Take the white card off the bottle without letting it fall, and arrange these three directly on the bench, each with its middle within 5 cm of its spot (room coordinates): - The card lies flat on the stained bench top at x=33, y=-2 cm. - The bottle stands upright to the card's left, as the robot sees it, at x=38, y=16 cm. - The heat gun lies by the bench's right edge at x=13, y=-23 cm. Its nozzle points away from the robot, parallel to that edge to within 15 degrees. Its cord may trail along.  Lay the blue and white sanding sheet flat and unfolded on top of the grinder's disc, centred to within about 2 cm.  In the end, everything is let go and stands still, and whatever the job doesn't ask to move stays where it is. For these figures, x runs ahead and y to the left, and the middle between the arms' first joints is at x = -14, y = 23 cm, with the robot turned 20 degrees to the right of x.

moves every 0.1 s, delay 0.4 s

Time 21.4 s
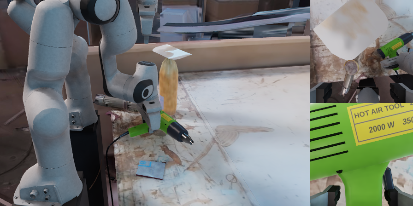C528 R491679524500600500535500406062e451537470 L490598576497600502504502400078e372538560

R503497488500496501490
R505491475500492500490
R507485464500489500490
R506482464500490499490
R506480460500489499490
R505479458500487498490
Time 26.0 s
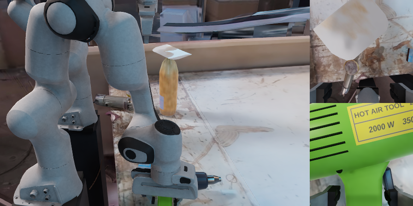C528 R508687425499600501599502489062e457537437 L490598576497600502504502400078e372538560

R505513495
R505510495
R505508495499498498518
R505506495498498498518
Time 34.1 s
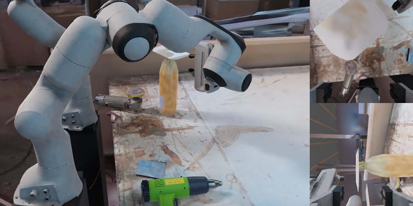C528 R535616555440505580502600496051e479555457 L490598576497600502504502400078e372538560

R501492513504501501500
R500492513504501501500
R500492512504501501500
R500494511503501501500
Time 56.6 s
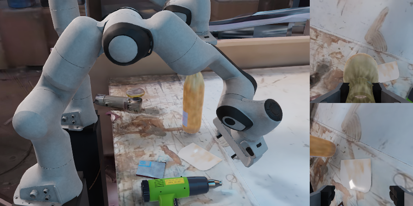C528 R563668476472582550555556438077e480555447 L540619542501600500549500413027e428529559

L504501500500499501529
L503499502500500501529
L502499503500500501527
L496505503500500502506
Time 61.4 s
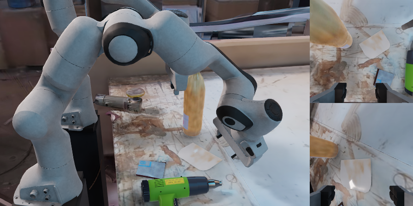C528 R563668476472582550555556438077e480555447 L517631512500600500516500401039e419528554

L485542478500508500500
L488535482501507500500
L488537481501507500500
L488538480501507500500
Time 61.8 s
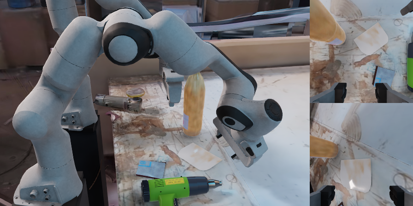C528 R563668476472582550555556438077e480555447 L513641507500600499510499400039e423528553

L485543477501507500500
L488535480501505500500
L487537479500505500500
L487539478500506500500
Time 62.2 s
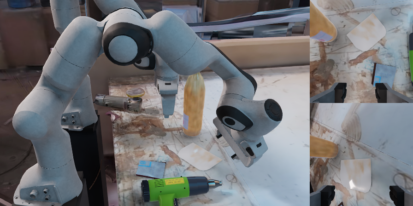C528 R563668476472582550555556438077e480555447 L509650502500600499502499400039e429529551

L484542476500506500500
L486536480500505500500
L487534481500504500500
L490531483500504500500
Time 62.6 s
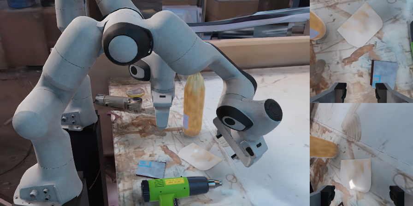C528 R563668476472582550555556438077e480555447 L506660497500600500495500400039e436531549

L491528485500503500500
L493526486
L495523487500502500500
L497519489
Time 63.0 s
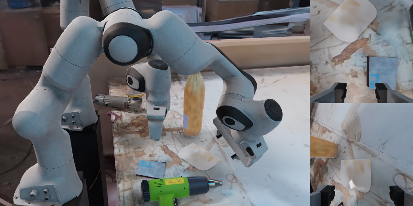C528 R563668476472582550555556438077e480555447 L502668492500600500488500401039e443534547

L499517490
L500515490500501500500
L500515490
L499515489
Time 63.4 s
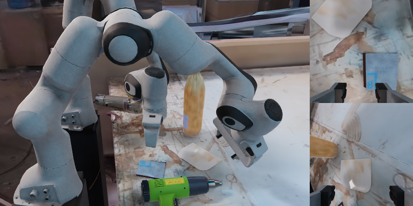C528 R563668476472582550555556438077e480555447 L499674490500600499485499401039e447536545

L499516489501501499500
L500514490
L501512492
L502509493
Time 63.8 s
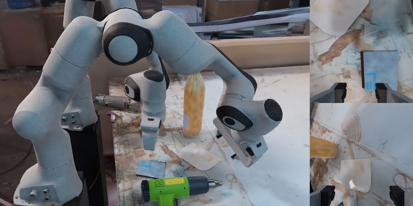C528 R563668476472582550555556438077e480555447 L498676489499600499484499401039e449538544

L503508494
L502507495
L502508495
L501507495
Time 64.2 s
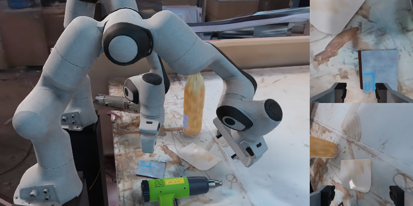C528 R563668476472582550555556438077e480555447 L497678488500600500482500402039e450539543

L501506496
L501503498
hold
hold
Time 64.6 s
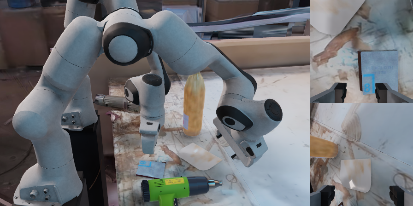C528 R563668476472582550555556438077e480555447 L498679487500600500483500401039e451539543

hold
hold
hold
hold
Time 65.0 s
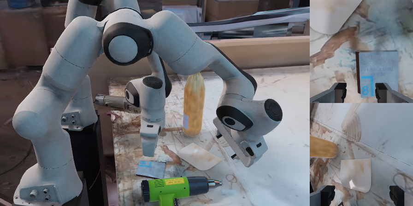C528 R563668476472582550555556438077e480555447 L498680486500600500483500401039e452540542

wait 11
L498500501
L498500501
hold
hold
hold
hold
hold
L500506499
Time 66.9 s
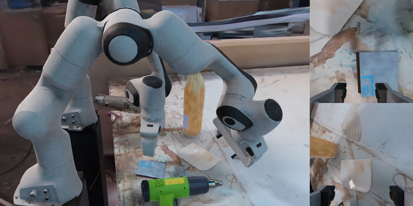C528 R563668476472582550555556438077e480555447 L498679487500600500483500401039e452540542

L500512499
L500524499
L501536498
L501541497
L501542496
L504536494
L507531493
L508522493
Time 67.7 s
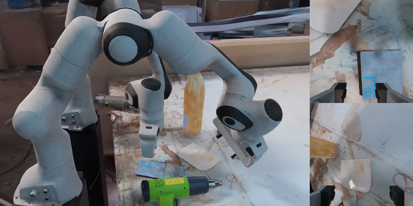C528 R563668476472582550555556438077e480555447 L497684488501600501482501402039e454542540

L508516494
L508512494499499500461
L508510495499499500461
L507510495500499500478
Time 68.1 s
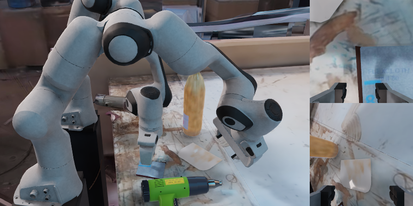C528 R563668476472582550555556438077e480555447 L496691488500600500482500402039e459546537

L506510496
L503508497
L501505498
L500494499
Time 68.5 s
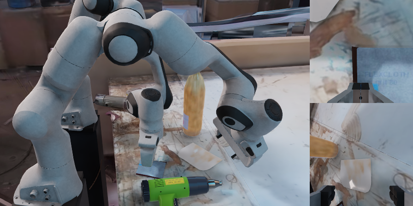C528 R563668476472582550555556438077e480555447 L497693487500600500483500402000e460548536

L500487499
L500480499
L499473500
L498474502
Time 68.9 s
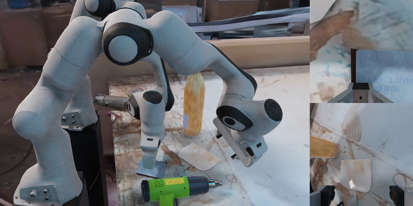C528 R563668476472582550555556438077e480555447 L498694486500600500483500401000e461549535

L497478506
L495484508
L493488510502501502500
L492489510502501503500
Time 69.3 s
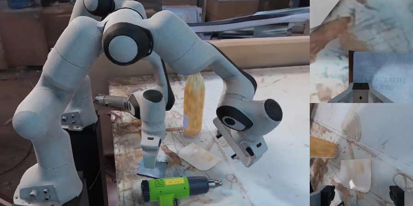C528 R563668476472582550555556438077e480555447 L499691484502600498483499401000e460548536

L492490510502501503500
L494490509
L496492506
L497495503
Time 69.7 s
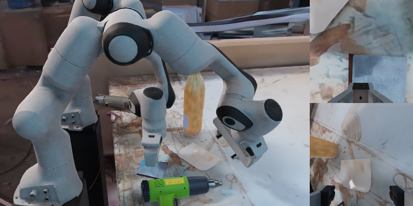C528 R563668476472582550555556438077e480555447 L499690484501600498484499401000e459546537

L498498501
hold
L500502499
L501502499
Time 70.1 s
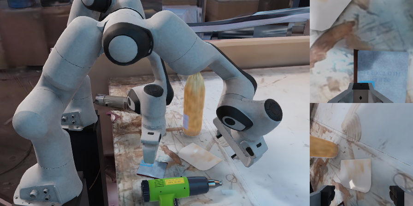C528 R563668476472582550555556438077e480555447 L498687486500600500483500401000e458545539

L501502498
L501502498
L501502498
L501502498
L501502498
L501502498
L501502498
L501502498
L501502498
L502502498
L502501498
L502501499
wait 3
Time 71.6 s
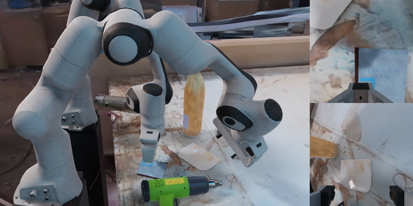C528 R563668476472582550555556438077e480555447 L498687486500600500483500401000e457544539

hold
L500500500500500499540
L500500500500500499540
L500500500500500499530
L500500500500500499508
hold
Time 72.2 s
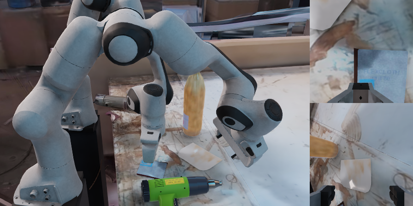C528 R563668476472582550555556438077e480555447 L498687486499600500483500401010e457544539

hold
hold
hold
hold
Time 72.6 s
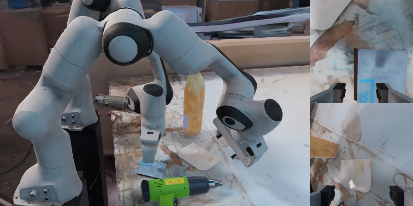C528 R563668476472582550555556438077e480555447 L498687486500600500483500401039e457544539

L502503501500501500500
L504507502500503500500
L505511502500504500500
L505514501499504500500
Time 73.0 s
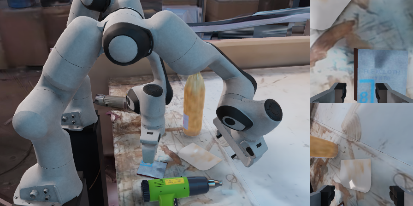C528 R563668476472582550555556438077e480555447 L498687486500600500483500402039e457545538

L504515499499504500500
L503515499500504501500
L503511498500503501500
L503510498
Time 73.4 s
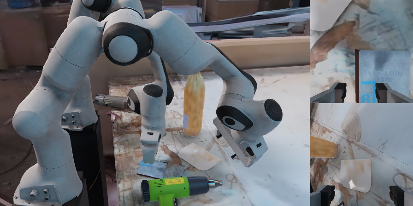C528 R563668476472582550555556438077e480555447 L499689487500600500481500402039e458545538

L503510498
L502511499
L502509499
L502507499
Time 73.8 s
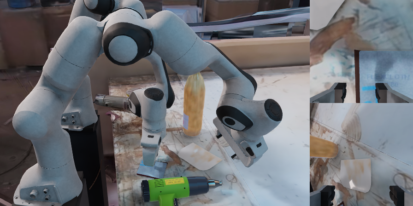C528 R563668476472582550555556438077e480555447 L499692487500600500480500402039e461548537

L502504498
L502503498
L502503499
L501503499
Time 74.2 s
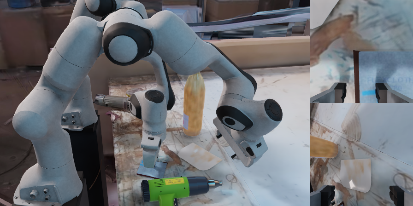C528 R563668476472582550555556438077e480555447 L499694487500600500479500402039e462549536

L501502500
L501502500
L500502500
L500502500
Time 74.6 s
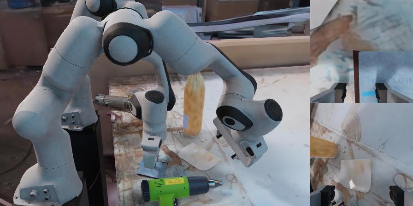C528 R563668476472582550555556438077e480555447 L499694487500600500479500402039e462549536

hold
hold
L500502500500500500461
L500502500500500500461
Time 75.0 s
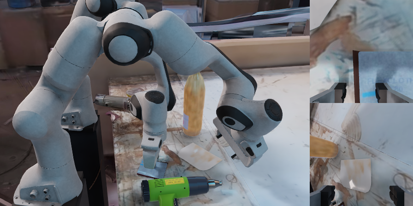C528 R563668476472582550555556438077e480555447 L500694487500600500478500402039e462549536

L499502502500500500477
L497502501500500501491
L497502501501500501491
L497502501501500501491
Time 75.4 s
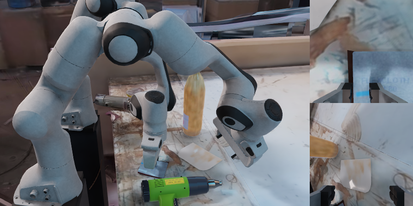C528 R563668476472582550555556438077e480555447 L500694486501600499478500402009e462549536

L497494501
L497486501
L497479501
L496472502
L497473503
L497475505
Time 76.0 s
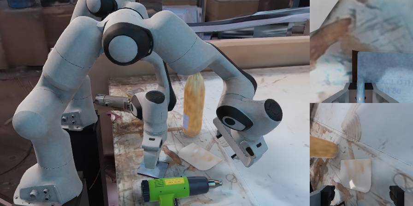C528 R563668476472582550555556438077e480555447 L500694486501600499478500403009e462549536

L495480506
L494483507
L493485507
L493485507
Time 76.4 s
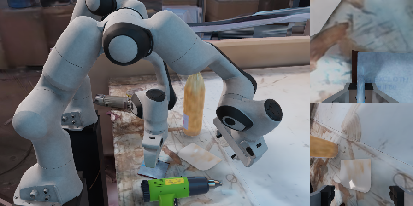C528 R563668476472582550555556438077e480555447 L501691485501600498477499403009e462548537

L494486506
L497488505
L498492503
L499496501
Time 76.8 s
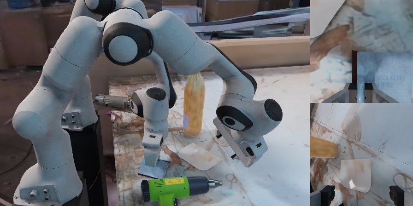C528 R563668476472582550555556438077e480555447 L500690485500600499477499403009e460547538

hold
L501502499
L501503499
L502503498
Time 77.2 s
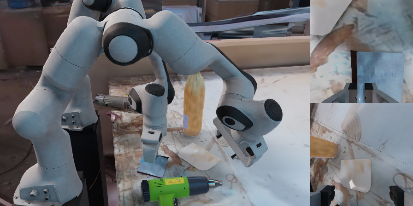C528 R563668476472582550555556438077e480555447 L499686487500600501478500402009e458545539

L501503498
L501503498
L501503498
L501503498
L501503498
L502503498
L502502498
L502501498
L502501498
L502500499
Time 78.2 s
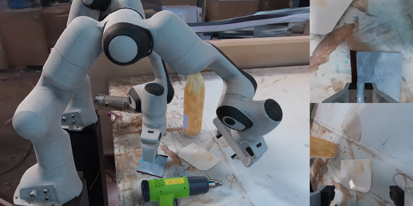C528 R563668476472582550555556438077e480555447 L499687487499600501478501402009e457544539

hold
hold
hold
hold
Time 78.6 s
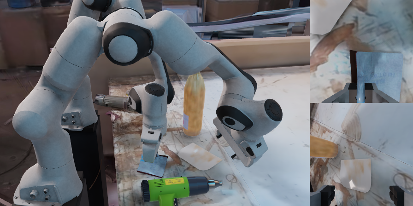C528 R563668476472582550555556438077e480555447 L499687487499600500478500402009e458545539

L499496506499499500491
L497492512499498500491
L494481527499495501491
L489471540499492502491
L484458555499490502491
L480450565500489501491
